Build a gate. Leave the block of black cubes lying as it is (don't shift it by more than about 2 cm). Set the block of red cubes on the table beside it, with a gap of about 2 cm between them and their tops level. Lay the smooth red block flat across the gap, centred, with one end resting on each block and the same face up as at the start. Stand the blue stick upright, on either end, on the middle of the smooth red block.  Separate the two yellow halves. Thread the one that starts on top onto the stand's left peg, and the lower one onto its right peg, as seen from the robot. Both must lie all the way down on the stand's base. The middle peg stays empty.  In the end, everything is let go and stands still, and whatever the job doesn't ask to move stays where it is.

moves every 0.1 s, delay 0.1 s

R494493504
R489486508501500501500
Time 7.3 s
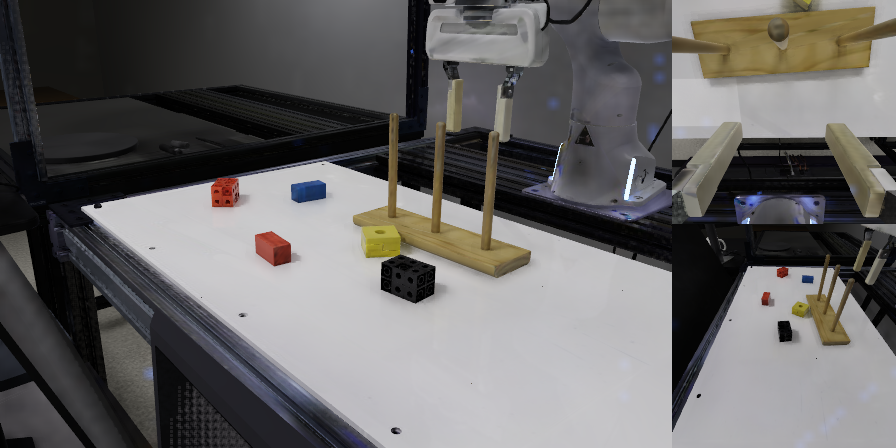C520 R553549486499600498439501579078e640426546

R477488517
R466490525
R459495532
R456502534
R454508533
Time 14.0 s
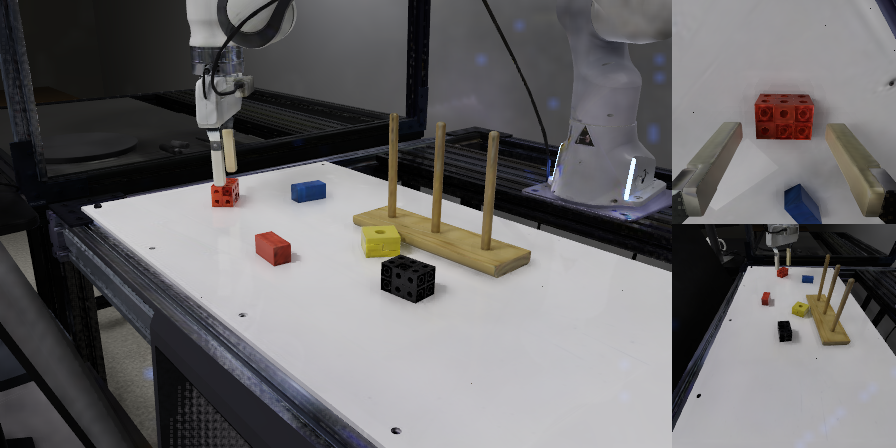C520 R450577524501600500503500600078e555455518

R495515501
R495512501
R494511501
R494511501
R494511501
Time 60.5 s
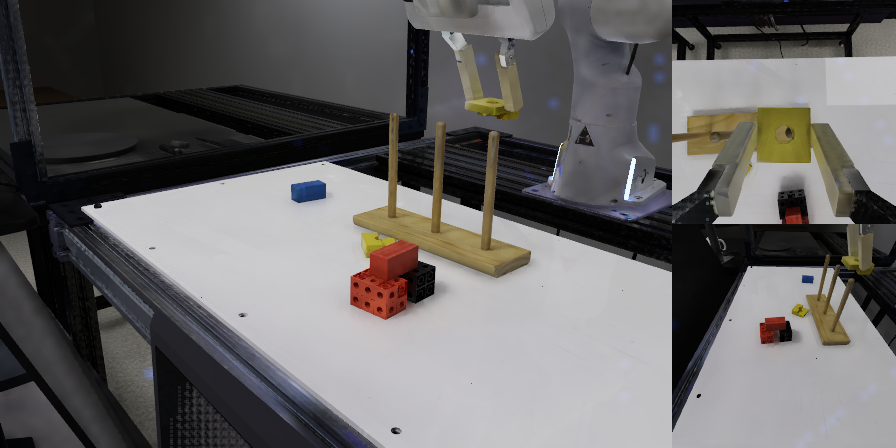C520 R553533458534589530562503421049e606424517

R504503495495499500490
R504503494495499500490
R504503494496499500490
R503502497497499500490
R502500498
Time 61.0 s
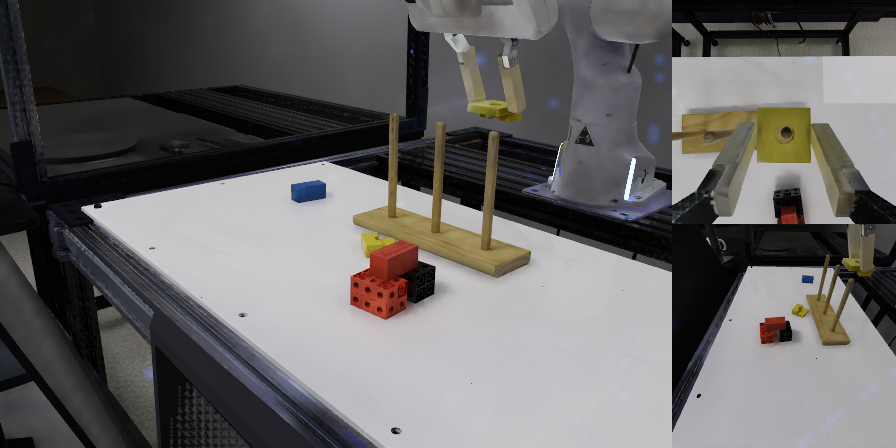C520 R553533457534590527562501422049e607424517

hold
hold
hold
hold
hold
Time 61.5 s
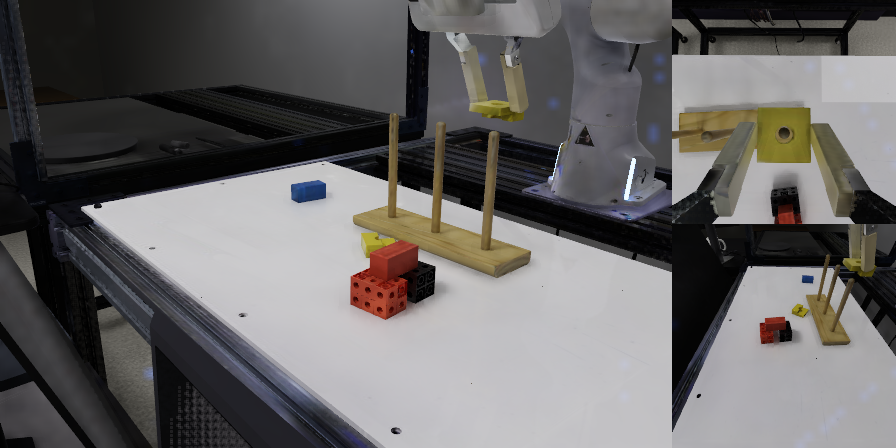C520 R554533457533591526563500422049e608424517

hold
R501504500
R501507500
R501507500
R501508500
R500509500
R500507499
R500505499
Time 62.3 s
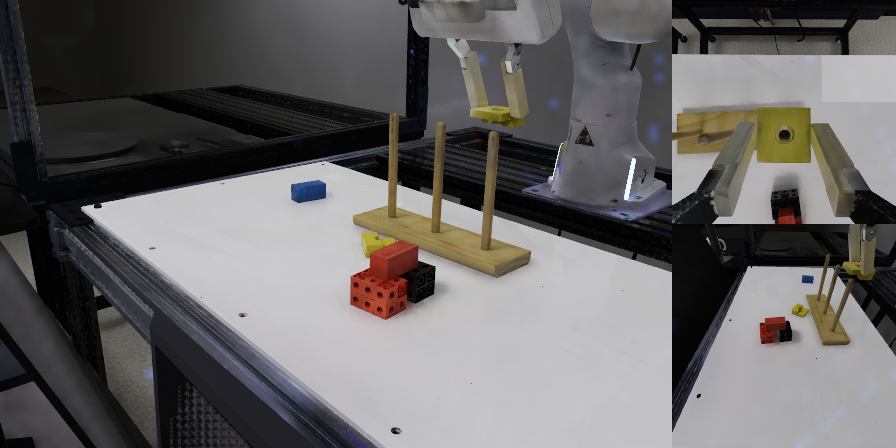C520 R554535458533591526563500422049e608424517

R499503498
R499502498
R499502498
R499502498
R499502498
R499502498
R499502498
R499502498
R498501499
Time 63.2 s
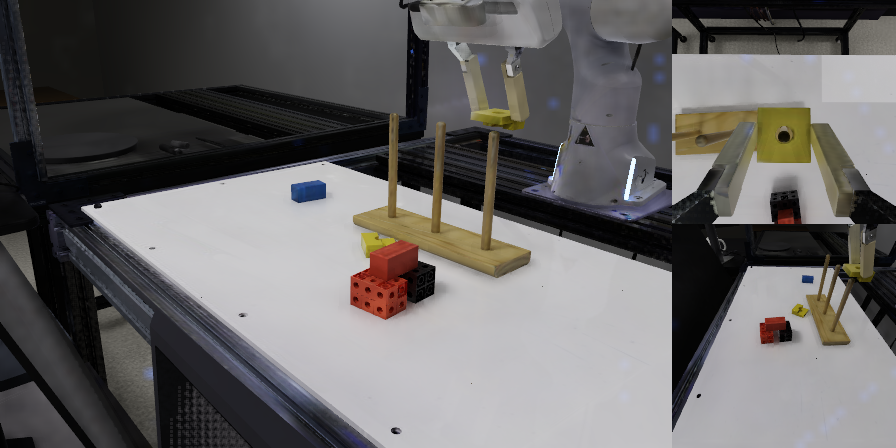C520 R554536458533591526563500422049e608424517

R498500499
R498499499
R498498499
R498498499
R498498500
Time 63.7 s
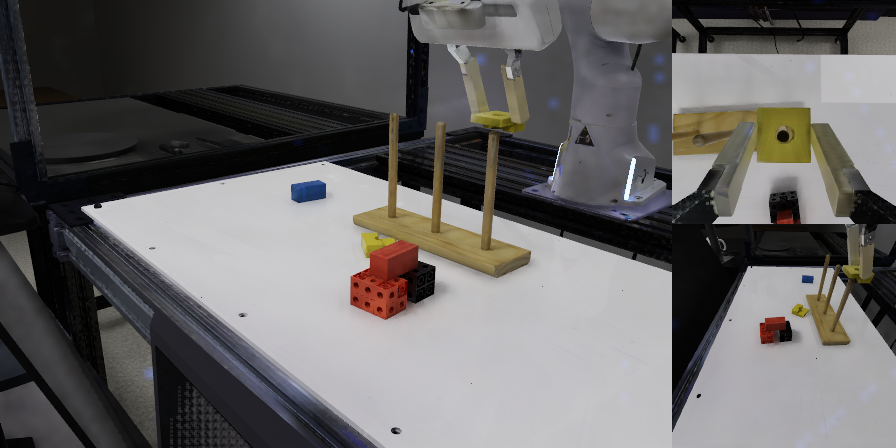C520 R554537457533591526563499422049e607424517

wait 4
R500501502
R499503502
R499505502
R499506502
R498508501
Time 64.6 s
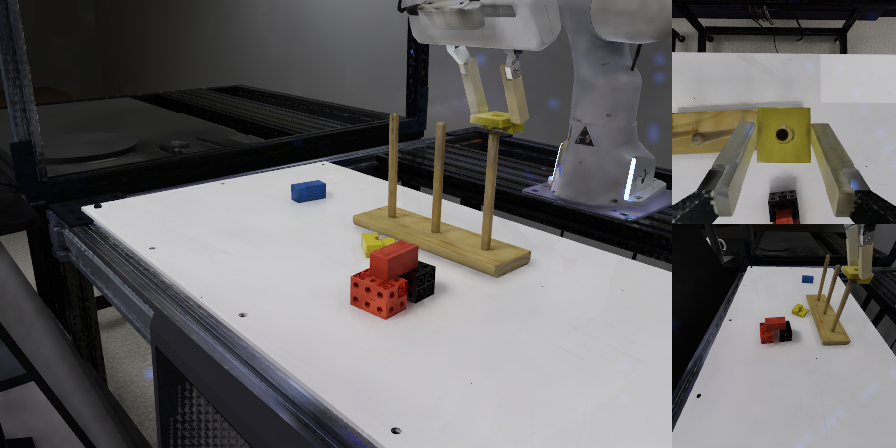C520 R554537457534590526563499422049e606424517

R498509501
R497511501
R497512501
R497511501
R498508501
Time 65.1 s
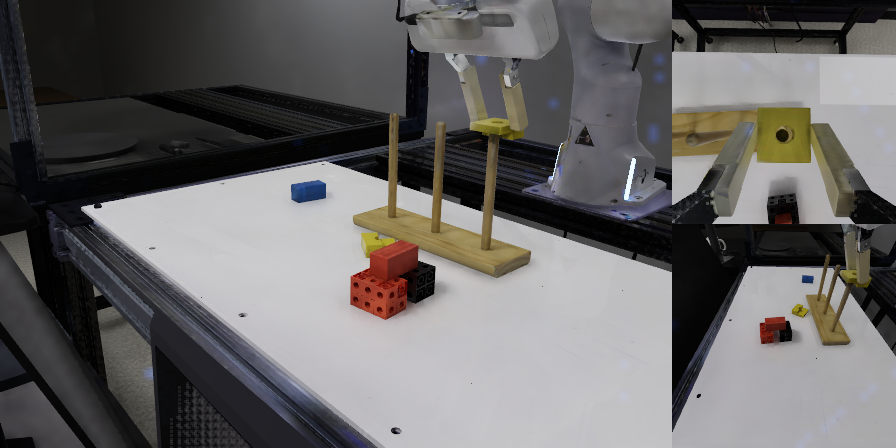C520 R554539457535590526563498422049e605425516

R498506502
R499504502500501503490
R499504502500501503490
R499504502500501503490
R499503502
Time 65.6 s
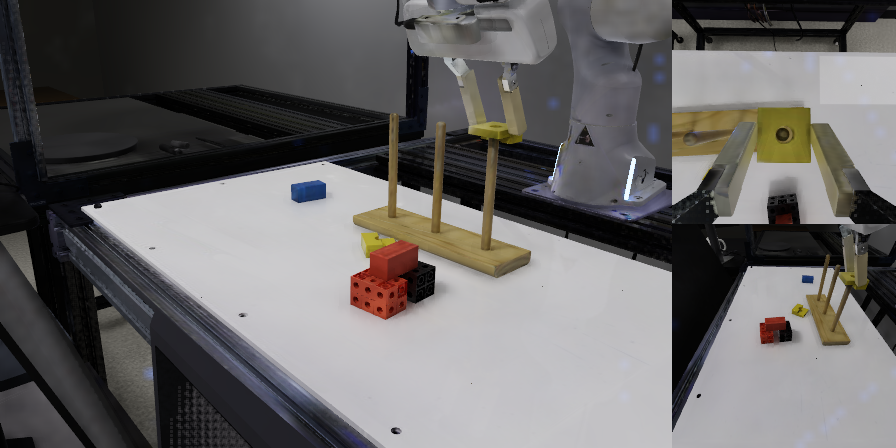C520 R553541457535590526562499422049e604425516

R501502503
R501501503
R501499503
R501498502
R500497502
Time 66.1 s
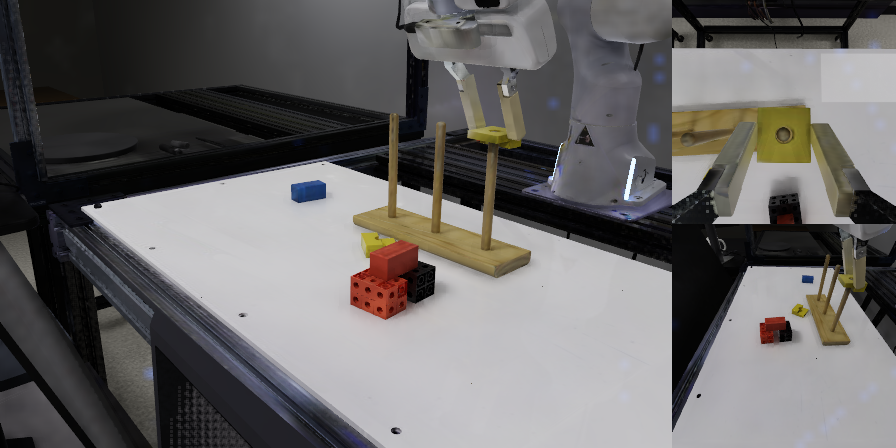C520 R553542457534590526562499422049e604425516

R500497502
R500498502
hold
hold
hold
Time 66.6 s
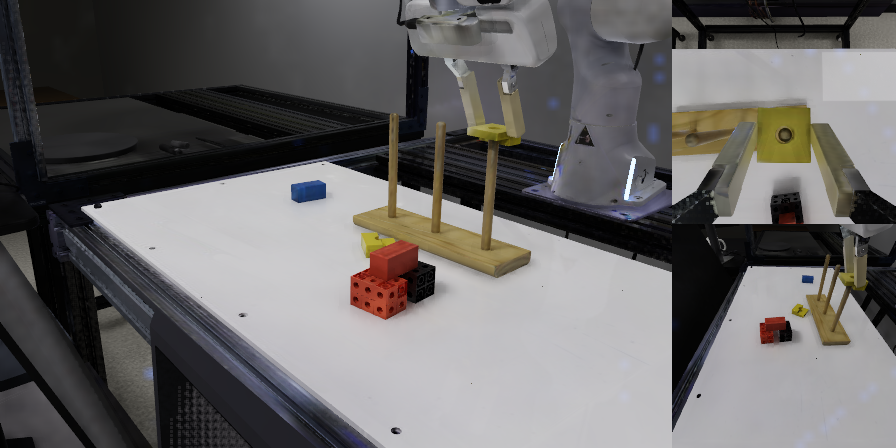C520 R553541457533591526562500422049e605425516

hold
R500512500
R500524500
R500538500
R500548499
R499551498
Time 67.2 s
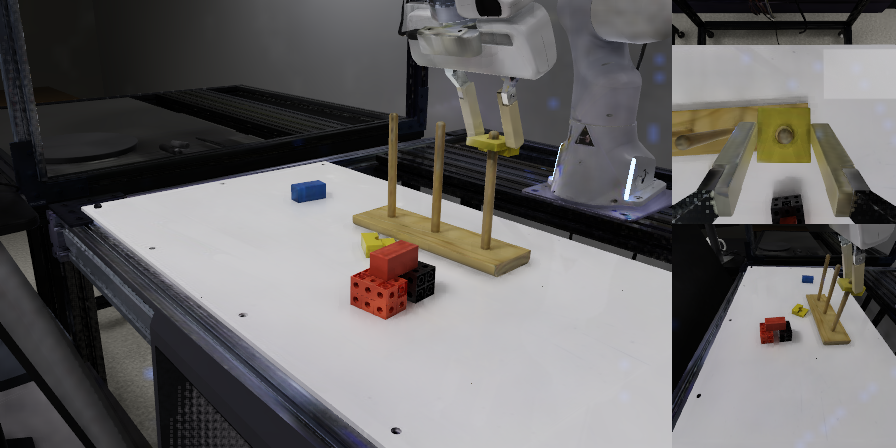C520 R554548458531592526562501422049e603425516

R499554496
R499554495
R499551495
R499539494
R499533494
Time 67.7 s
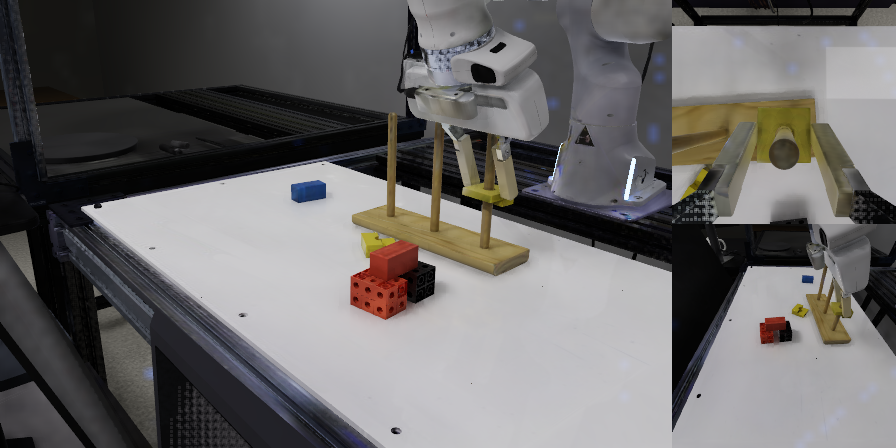C520 R554564459532591526563501422049e594428513

R499528494
R499525494
R500523494
R500521494
R500519495
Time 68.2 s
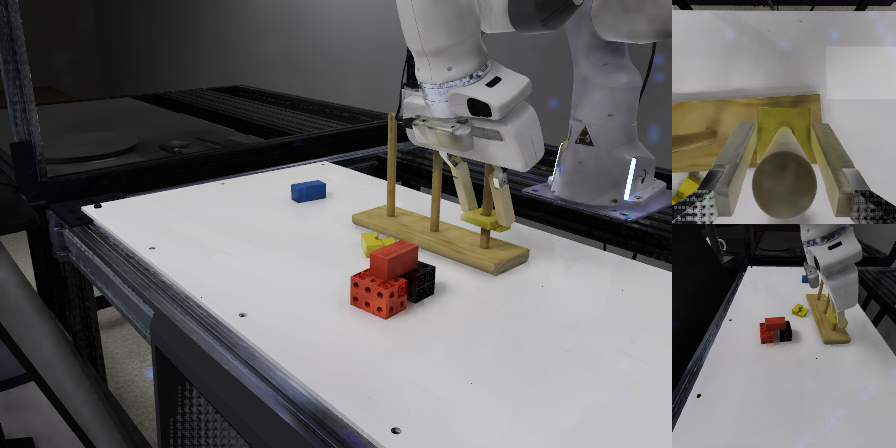C520 R553573459532591526563500422049e588431511

R500517495
R500515495
R500515495
R500516495
R500514495
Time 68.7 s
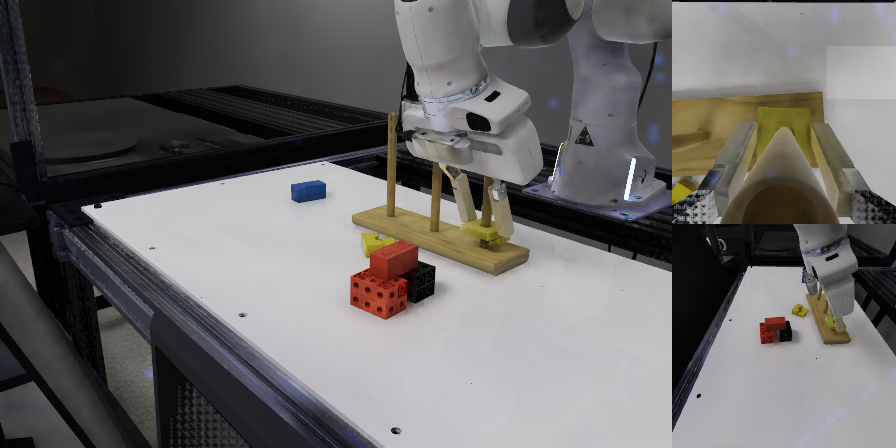C520 R553576459532591526563500422049e585433510

R500511495
R500509495
R499507495
R499506495
R499506495
R499506495
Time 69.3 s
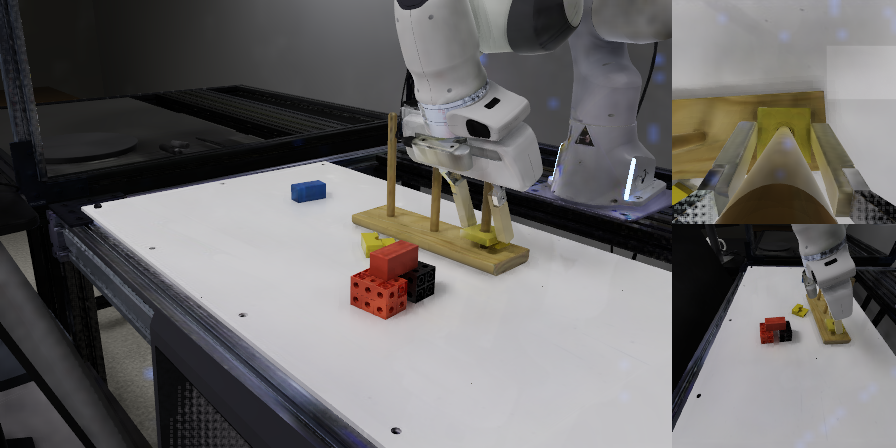C520 R554578459532591526562500422049e584433509

R499505495
R499502496
R499501496
R499501497
R500501498
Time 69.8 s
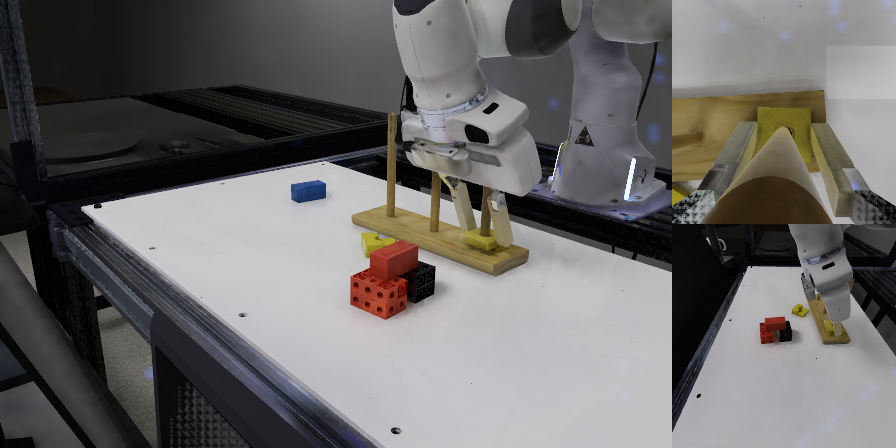C520 R553579458533591526562500422049e583434509

hold
hold
hold
hold
R501499499500500500524
R501498499500500500524
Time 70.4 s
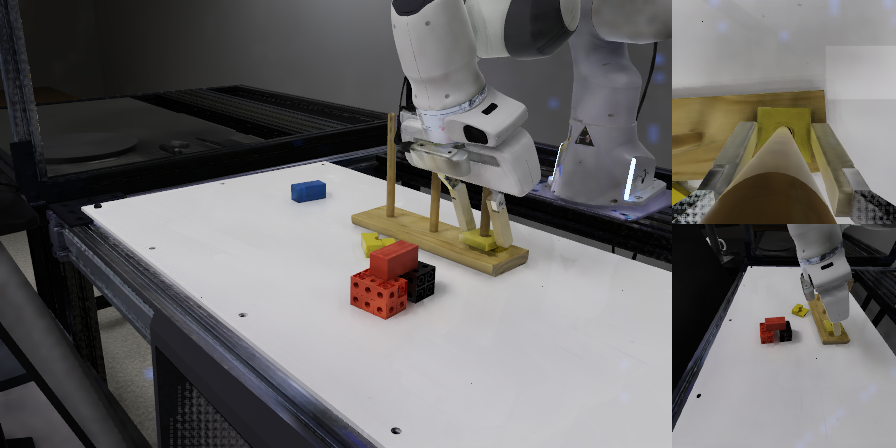C520 R553579458533591526562500422052e582435509

R494491494500500500519
R487484490
R473475486500506500500
R464467484501512499500
R457470492501517499500
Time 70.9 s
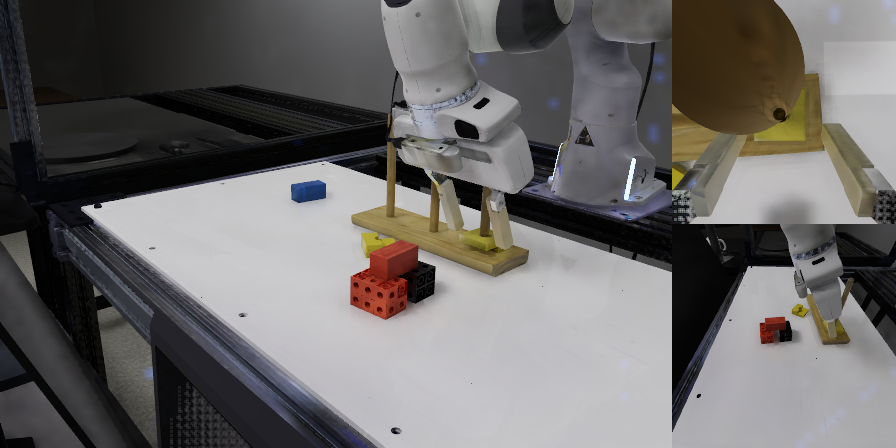C520 R549576453533591525560500420071e581436508

R454476500500520498500
R462483505500518497500
R467492514499518496500
R470497518499519495500
R476498519499517496500
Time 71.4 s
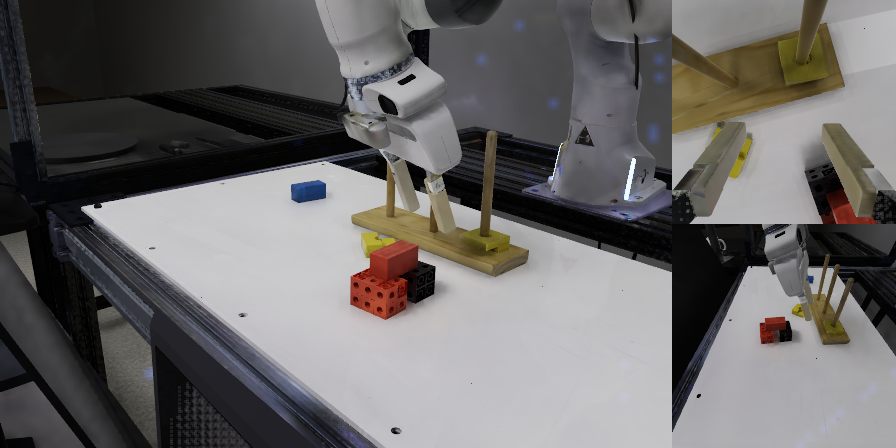C520 R531571453535592519542502409071e576438510

R477499521499517496500
R479499519498516496500
R482498517498515497500
R485497514498513497500
R489498510498511498500
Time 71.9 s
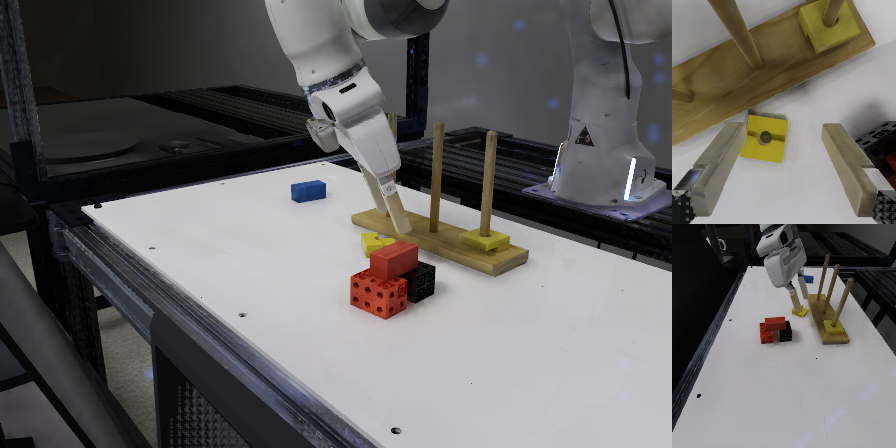C520 R519575463539591512524503403071e570441512

R493499506497509498500
R495499503497508498500
R496499502497507498500
R496498502497506499500
R496498502497506499500
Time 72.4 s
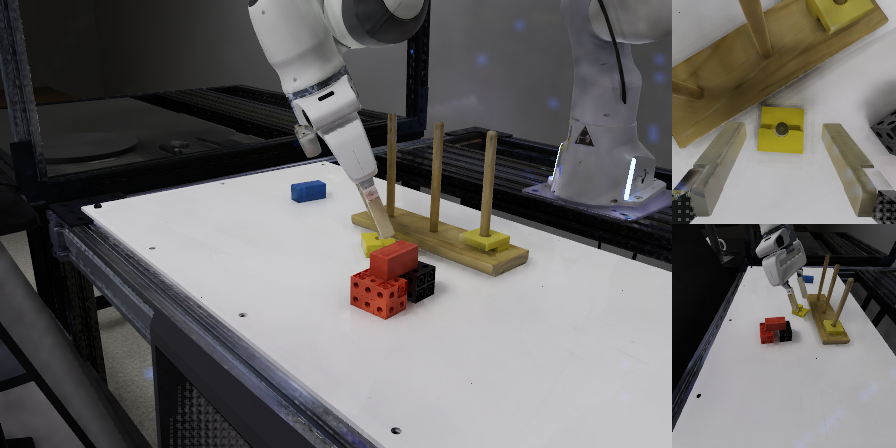C520 R516578465541591510517503401071e567443514

R496498502497506499500
R496497501496506499500
R498495500496505499500
R499493499496504499500
R501492498497503499500
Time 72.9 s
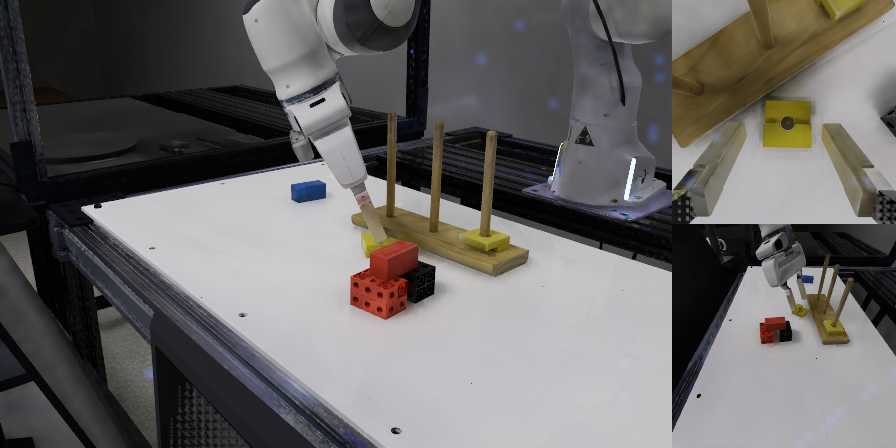C520 R515580467542591508513503401071e566445514

R501491497497503499500
R501491497497502499500
R502491497497502499500
R502491499497502500500
R502492501
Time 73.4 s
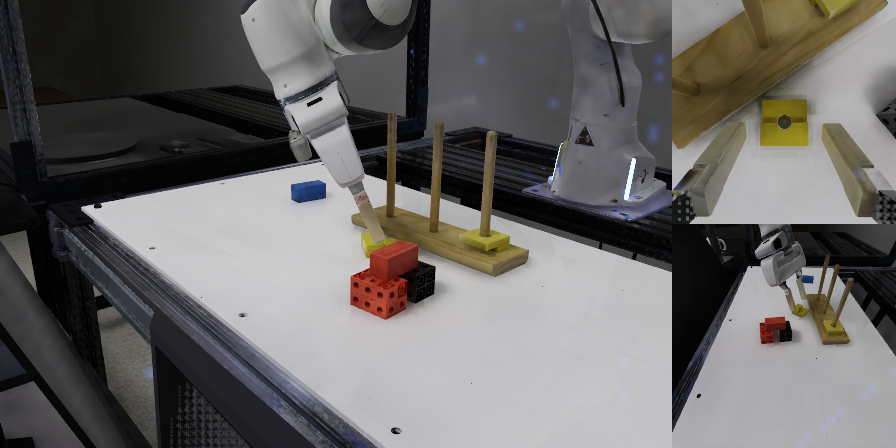C520 R515579466542590506511501401071e565445514

R502493503
R502495504
R504497504
R505499503
R505500503
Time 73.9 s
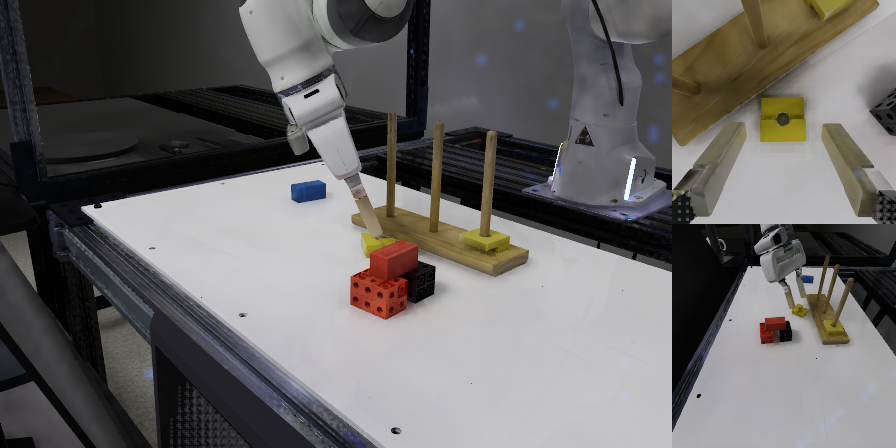C520 R514577466542591504510500401071e566444515

R503501501
R501501500
hold
R498501499
R498501499
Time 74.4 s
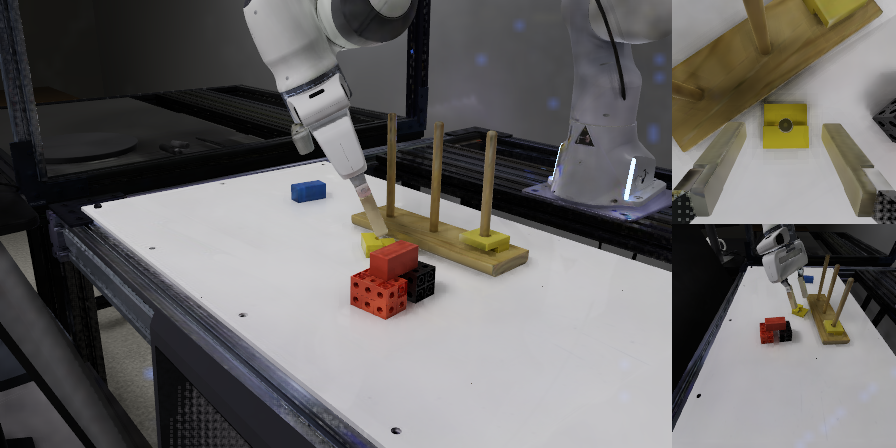C520 R515577466542591504511500401071e567443515

hold
hold
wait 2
R500507500500500499496
R500513500
R500517499
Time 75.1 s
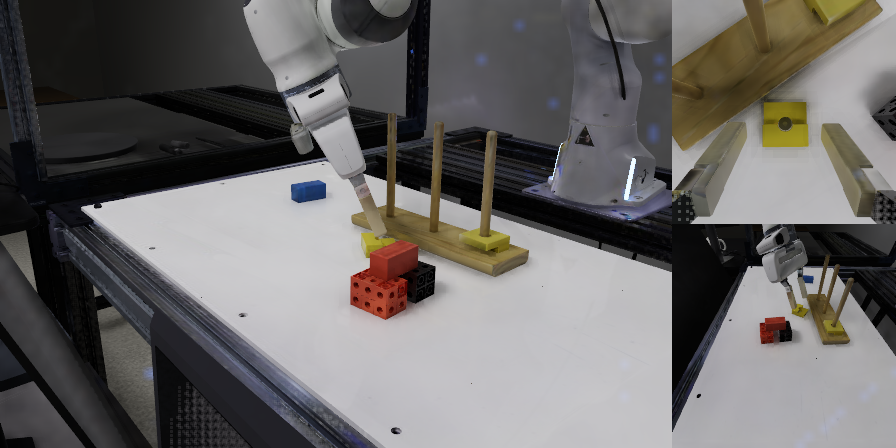C520 R515578466542591504511500401068e567443515

R499519498
R499516498
R498515498
R498514498
R497514498
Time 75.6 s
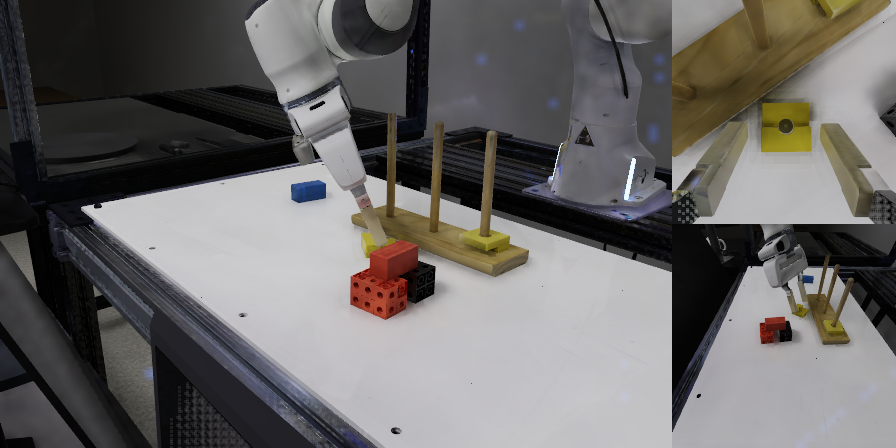C520 R516581466542590503510499401068e565445515

R497514498
R497513499
R497512499
R497510499
R497508498
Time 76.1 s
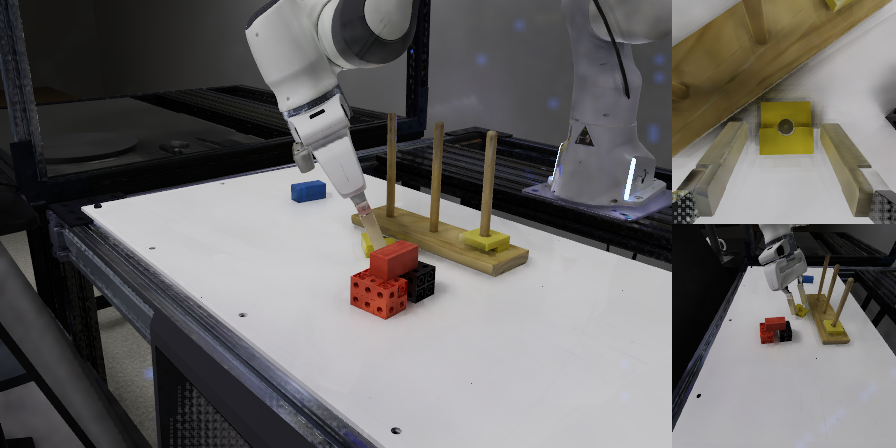C520 R516584466543590503510499400068e564446514

R497507498
R497506498
R496506498
R496505498
R496503499
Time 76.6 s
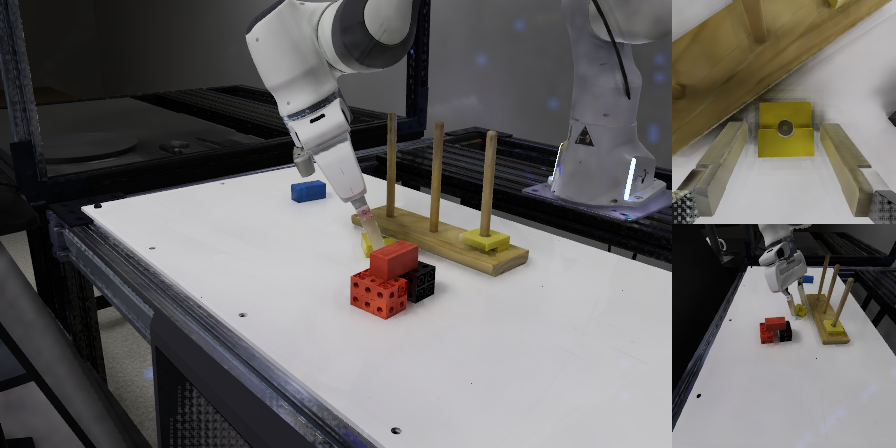C520 R516585466543590503510499400068e563447514

R496501500
R497500501
R499499502
R500498502
R501498502
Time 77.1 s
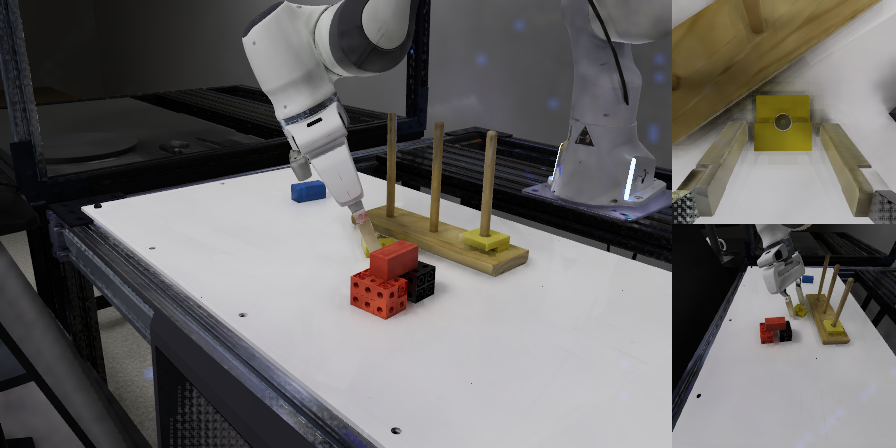C520 R515586466542591504511499401068e562448514

R502498501
R502498501
R502498501
R502498501
R502498501
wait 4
R500499500501500501460
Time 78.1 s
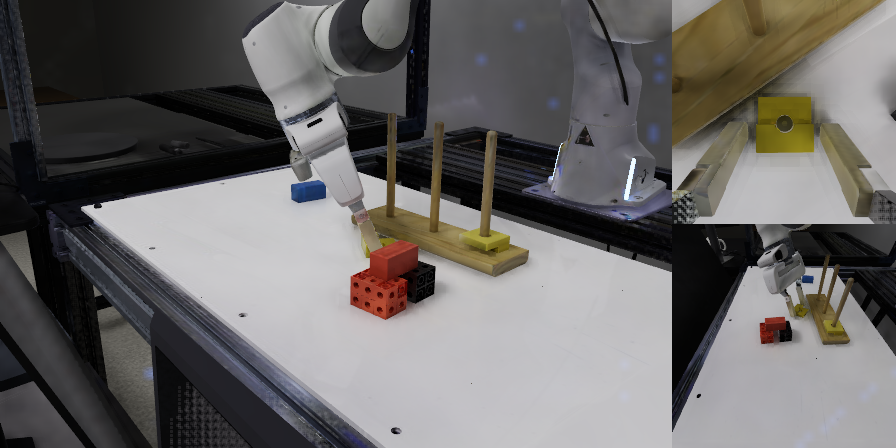C520 R515586466543590504511499401068e562448514

R500499500501500501460
R500499500500500501460
R500499500500500500460
R500499500500500500460
R500499500500500500460
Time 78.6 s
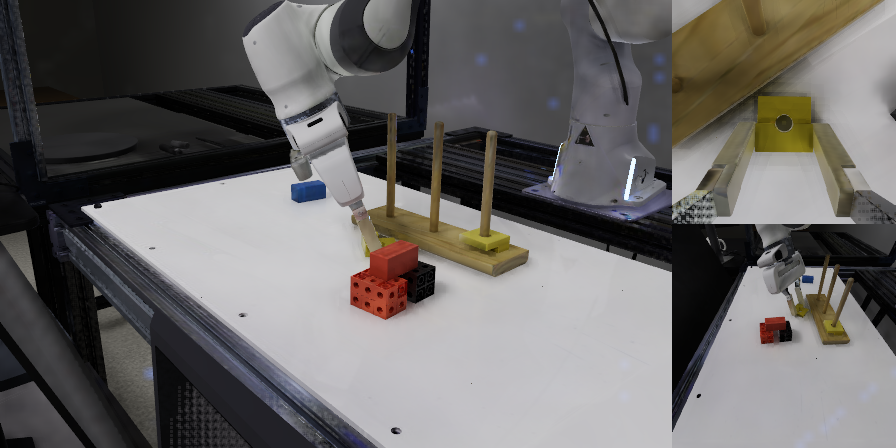C520 R515586466542590505511500401050e563447514

R501487500
R501475501
R501454500500497500490
R501437500500494500490
R501425499499491500490
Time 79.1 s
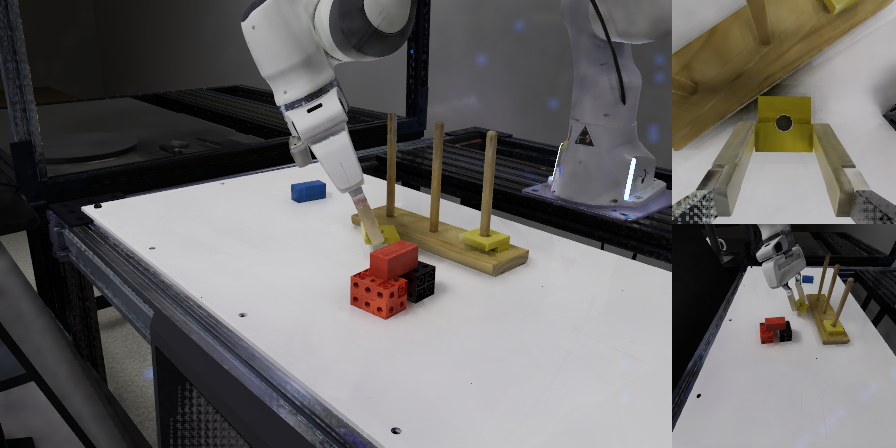C520 R515577467542590507512502401050e567443514

R501420499498489500490
R502420502497488500490
R502423506497488500490
R504429514497488499490
R505434521497488499490
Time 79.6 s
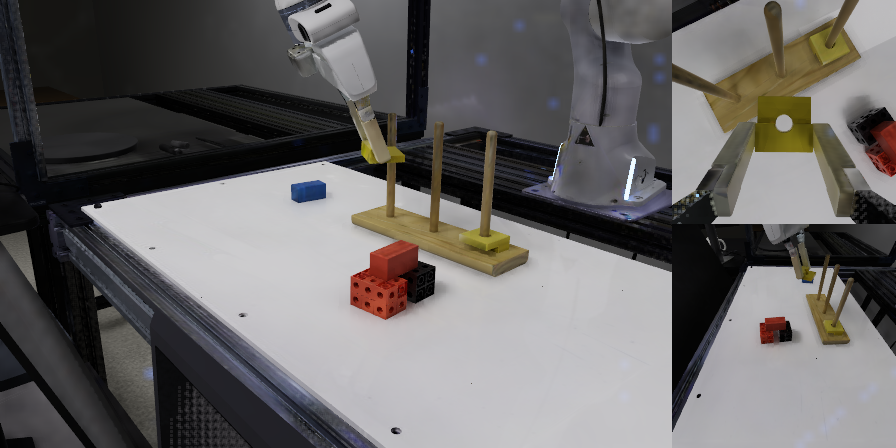C520 R516546468540591513524503403050e580434517

R506454531497489499490
R507473537497490499490
R508489538497491499490
R508500528497493498490
R508507525498494498490
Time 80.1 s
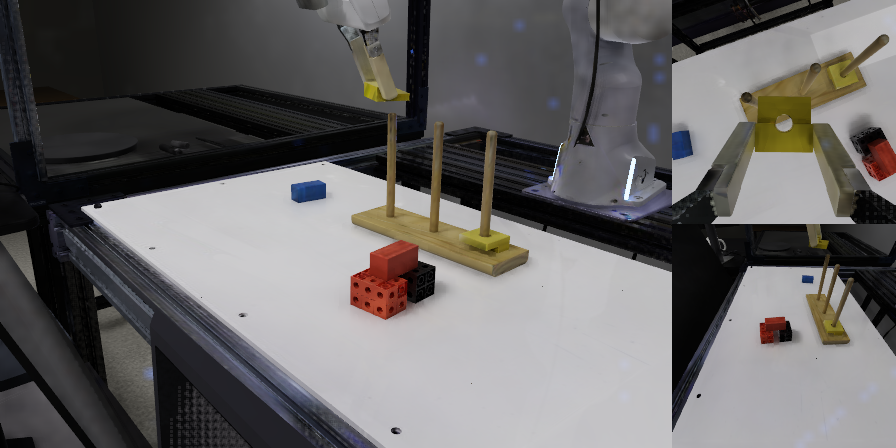C520 R517532478539591516533502406050e589428520

R507509522498495499490
R506509520498495499490
R505509519497495500490
R503507516497496501490
R502507514497496501490
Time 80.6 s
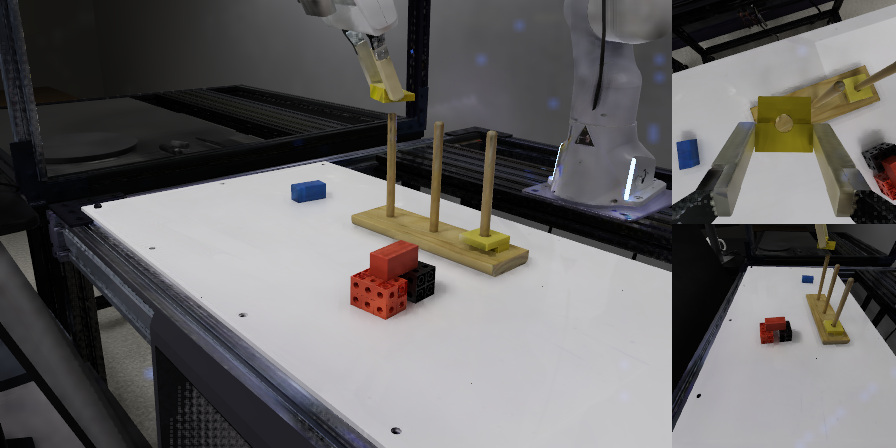C520 R519533485541590518536502407050e591427521

R501507513497496502490
R501507512497496502490
R501507512497496502490
R500507510497496501490
R499506507497496501490
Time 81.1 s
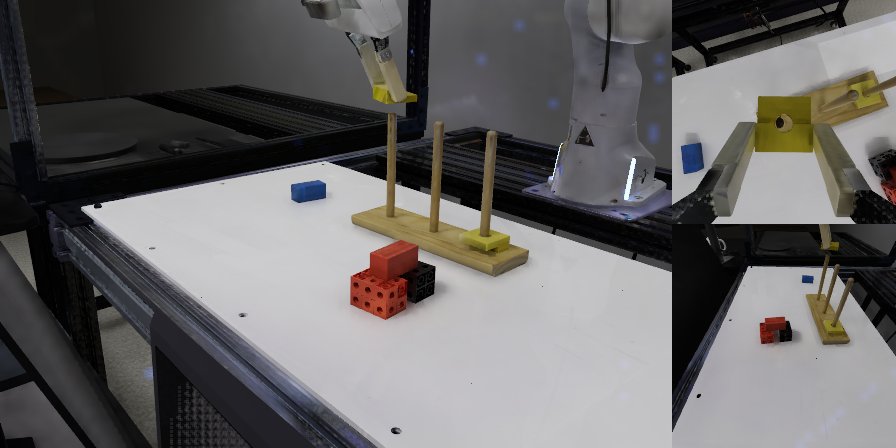C520 R521534489541589519537502407050e593427522

R498505505496497502490
R497505503496497502490
R497504503497497502490
R498504503497497501490
R499503502497498501490
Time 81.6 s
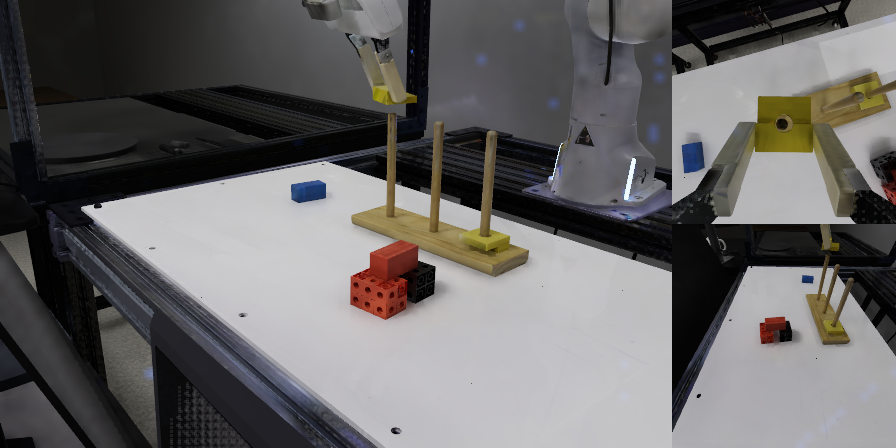C520 R520535490540590518539501408050e594426522

R500503501
R500501500
R501500498
R501499497
R501500496
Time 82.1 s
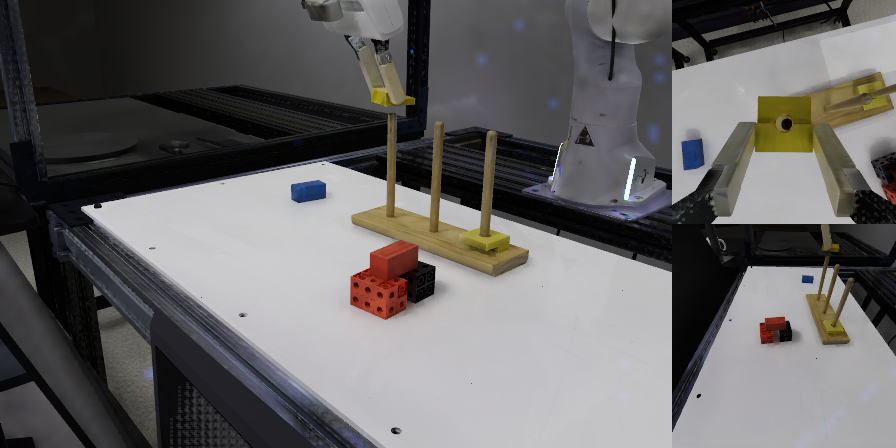C520 R520536491538591518540501409050e595426523

R501500496
R501500496
R501500497
R500500497
hold
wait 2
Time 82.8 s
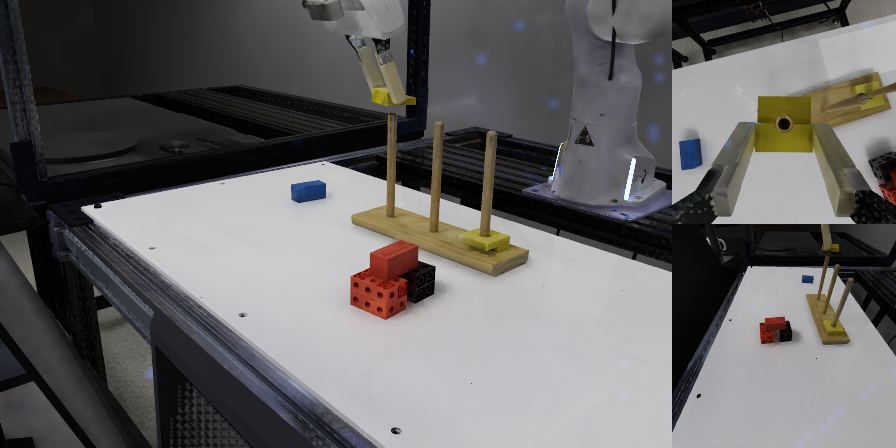C520 R520536491539591517540500408050e595426523

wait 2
R499503500
R500506500
R500507500
R500509500
R500511500
R500510500
R499508500
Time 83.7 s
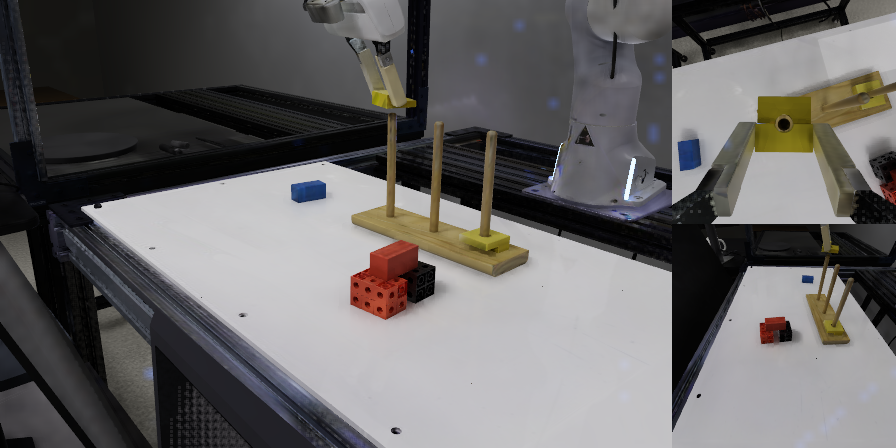C520 R521537491538591517540500408050e595426523

R499506500
R499505499
R499505499
R499505499
R499505499
R499504500
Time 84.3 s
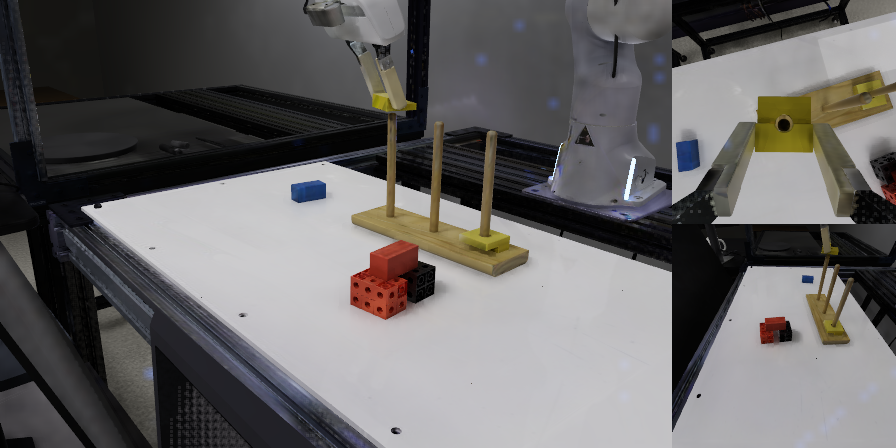C520 R521538491539591516540500408050e595426523

R499502500
hold
hold
R499498500
R499498500
R499498500
R499498500
R499498500
R499498500
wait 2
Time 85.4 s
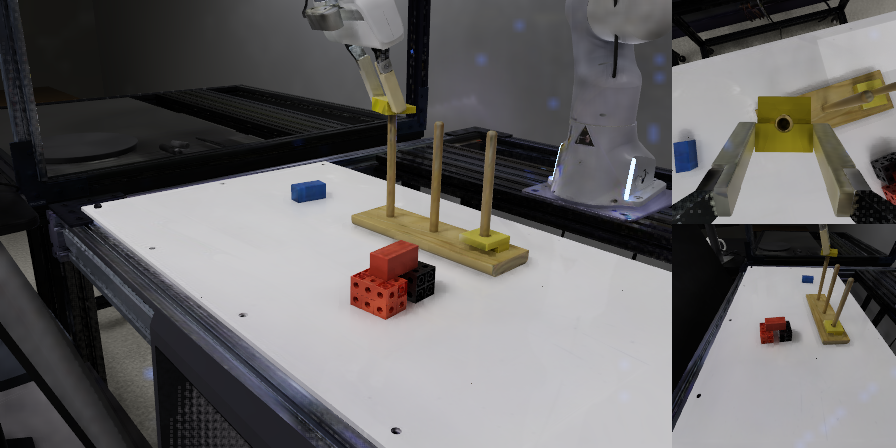C520 R520539490539591516540499408050e594426523

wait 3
R501502501
R500503501
R501505502
R500507502
R501510502
R500512502
R500512502
R500511502
R501509502
R501508502
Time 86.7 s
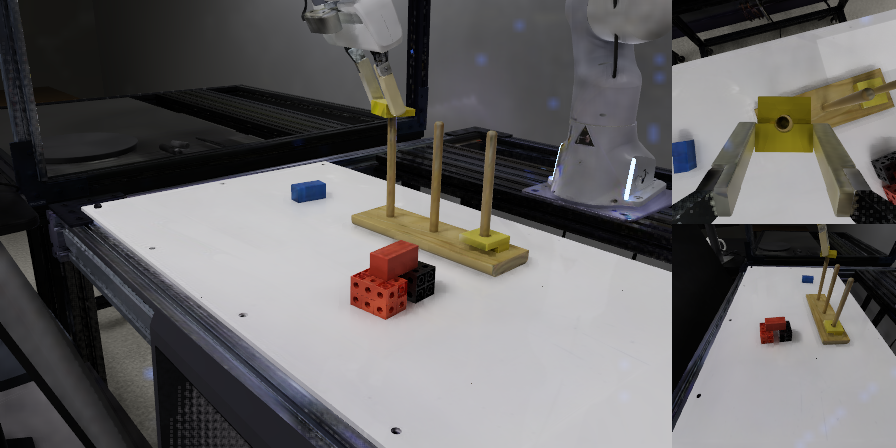C520 R520540490539591516540499408050e593427522

R501506502
R501504502
R500502502
hold
hold
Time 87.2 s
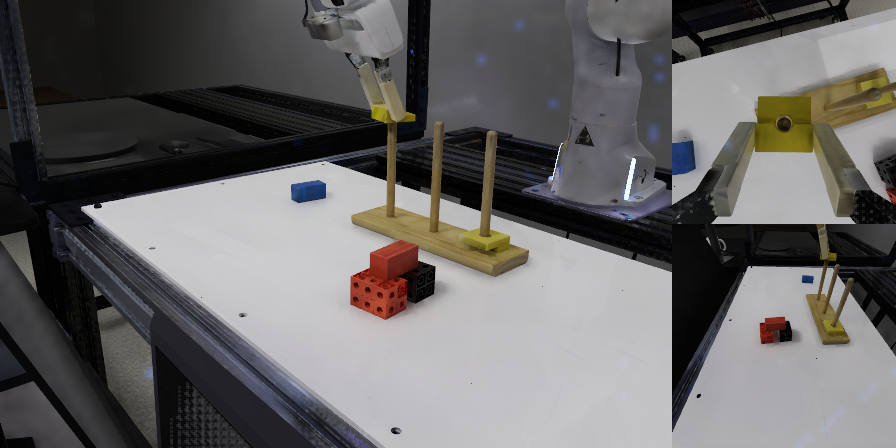C520 R520542491539591516540500408050e592427522

hold
R500511500
R500523500
R500537500
R501546500
R501548500
